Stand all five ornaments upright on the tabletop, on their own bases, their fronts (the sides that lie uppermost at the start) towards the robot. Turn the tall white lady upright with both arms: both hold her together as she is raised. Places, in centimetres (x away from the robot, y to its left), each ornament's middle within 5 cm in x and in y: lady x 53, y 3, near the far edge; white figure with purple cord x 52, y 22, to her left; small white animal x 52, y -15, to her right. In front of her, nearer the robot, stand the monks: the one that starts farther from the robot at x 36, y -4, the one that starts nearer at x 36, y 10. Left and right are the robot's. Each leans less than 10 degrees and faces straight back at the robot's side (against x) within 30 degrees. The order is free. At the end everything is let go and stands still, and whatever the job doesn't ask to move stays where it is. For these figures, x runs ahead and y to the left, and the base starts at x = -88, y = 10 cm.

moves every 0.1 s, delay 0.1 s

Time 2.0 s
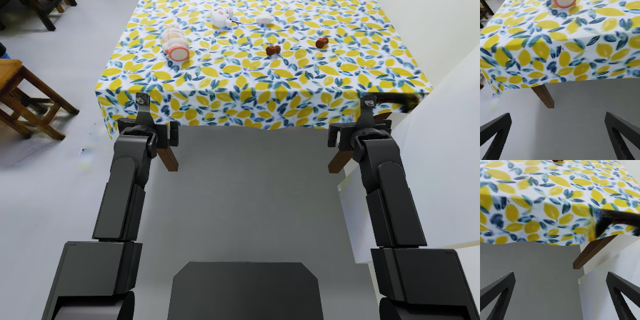C559 R580617347513552585598483495099e584602230 L440619349490554583599514503099e433603233

R502469502e492439498 L501468503e508439499
R502472502e492442498 L501470503e508442499
R502468502e492438498 L501466503e508437499
R503471501e492441498 L501470503e508440499
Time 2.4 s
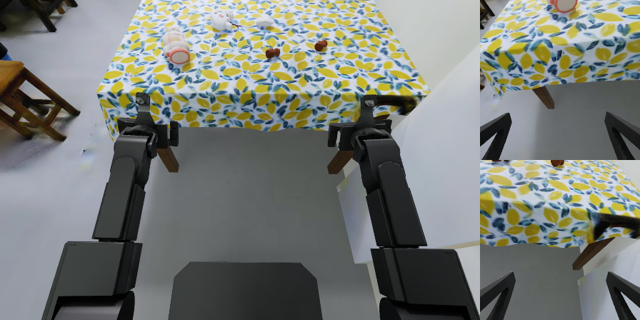C560 R579619351514551585598483494099e583604233 L439621354491554584599514502099e431605237

R502467502e492437498 L501466503e508436499
R503471502e492440498 L501469503e508440499
R502467502e492436498 L501465503e508436499
R502470502e492439498 L501468503e508439499
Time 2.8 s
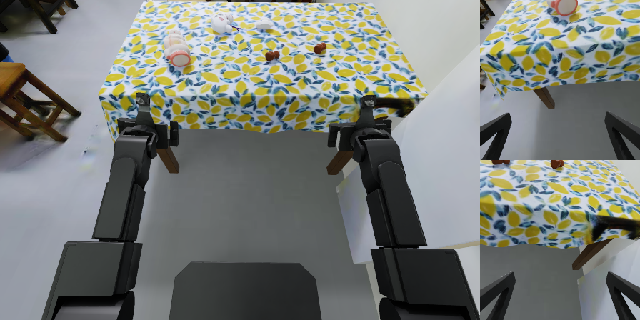C560 R580619348514552585598483494099e583605230 L440621350491554583599514502099e432606234

R502472502e492442498 L501470503e508442499
R502469502e492438498 L501467503e508438499
R502472501e492441498 L501470503e508441499
R502474502e492444498 L501473503e508444499
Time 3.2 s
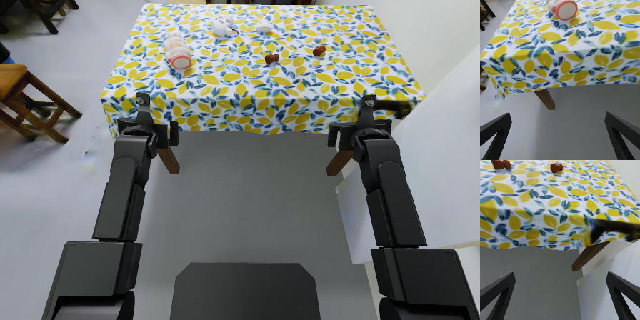C559 R583619352514551585598483494099e587605234 L443621354491554584599514502099e435606238

R502478502e492447498 L501476503e508447499
R502481501e492450498 L501479502e508450499
R503483500e493453498 L500482501e507452499
R502483500e493456498 L500483501e506455499
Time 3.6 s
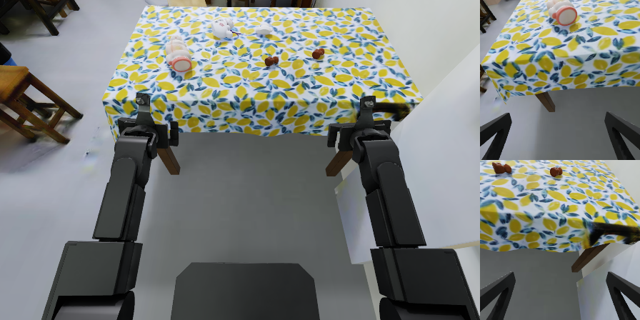C560 R583621349513550585598483496099e587606231 L442622350490553584599514503099e436606233

R501483500e493459498 L500483501e506458499
R501483500e493462498 L500482501e506461499
R500483500e493465498 L500482501e506464499
R499484499e494467498 L502482500e506467499
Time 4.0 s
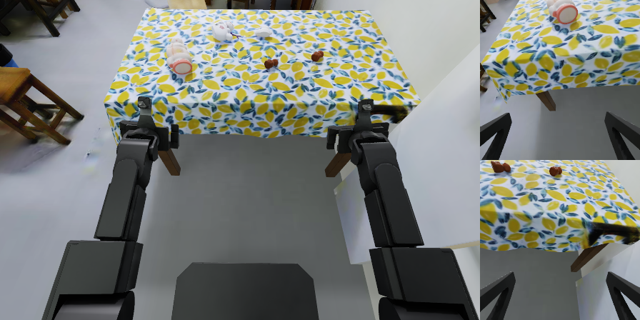C560 R577624352513551585598482495099e580606234 L436625354490553584599514502099e429606237

R500484499e496470498 L502483500e505470499
R500483500e497472499 L500483500e504472499
R500483500e498475500 L499484499e502475499
R500483500e498478499 L499483499e502478499
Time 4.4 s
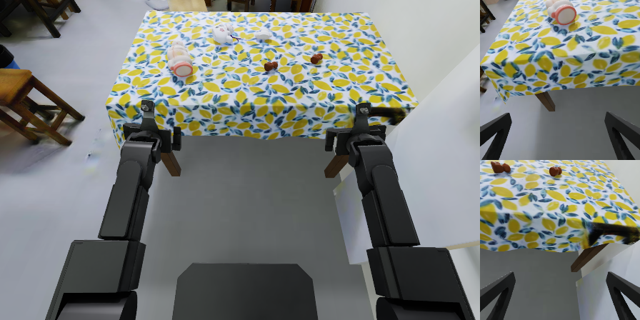C560 R580629347513551585598482495099e582608229 L439631349490553584599514502099e433609231

R499483500e499481499 L499483500e501481499
R500485500e499484500 L500486500e501484499
R499488500e499487500 L500489500e501487499
R500491500e499489500 L500492500e501490499
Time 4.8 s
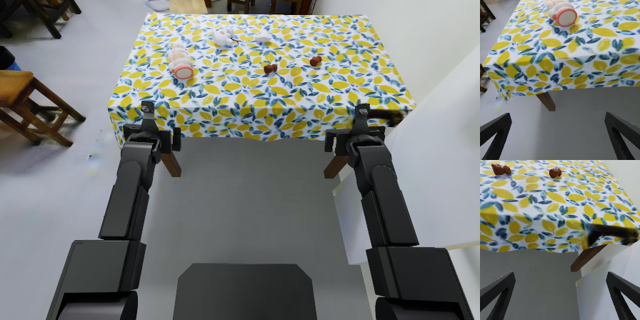C559 R578627352514551585598482494099e580606234 L438629355491554584599514502099e431607238

R500494500 L500495500
R500496501 L500497500
R500498501 L500498500
R500498500 L500498500
R500498500 L500497500
R500498500 L500498500
R500498501
hold
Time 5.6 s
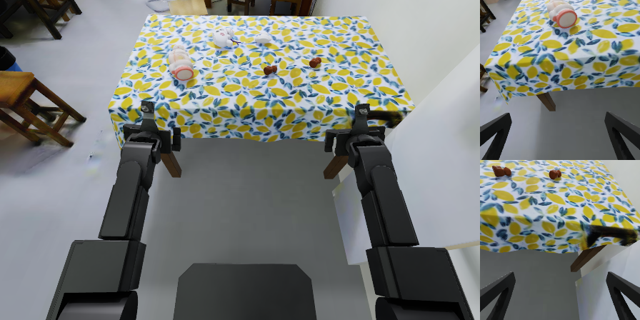C559 R578627352514551585598482494099e580606234 L438629355491554584599514502099e431607238

hold
L500498500
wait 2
L502496502501501500500e498498502
L506486508503502499500e493496507
L512473516506504498500e484492514
